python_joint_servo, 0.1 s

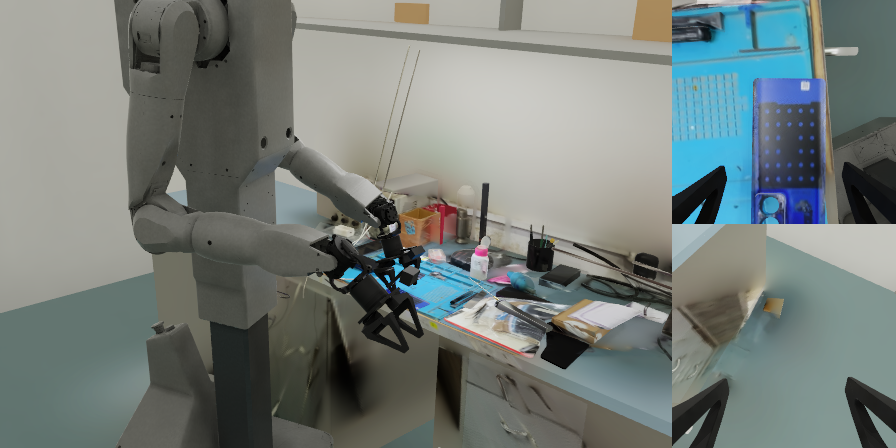R joints 6 -9 -1 96 -1 -39 0, 593 -297 226, 78 -8 -62, 0 -99 13, 89. L joints -22 24 -7 -92 1 40 19, 372 293 44, 39 -17 -91, -41 -91 -1, 87. Torso joints -65. Base. Camera 955 -1396 879, -40 85 -34, 90 43 0
right.servo_j([0.108, -0.149, -0.017, 1.683, -0.018, -0.684, -0.001])
right.gripper.move(0.089)
left.servo_j([-0.379, 0.419, -0.124, -1.612, 0.019, 0.702, 0.337])
left.gripper.move(0.087)
torso.move(-0.065)
base.move(0.000, 0.000, 0.000)

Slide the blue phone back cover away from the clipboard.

left.servo_j([-0.360, 0.418, -0.135, -1.597, 0.018, 0.711, 0.337])
left.gripper.move(0.088)
base.move(0.000, 0.000, -0.001)
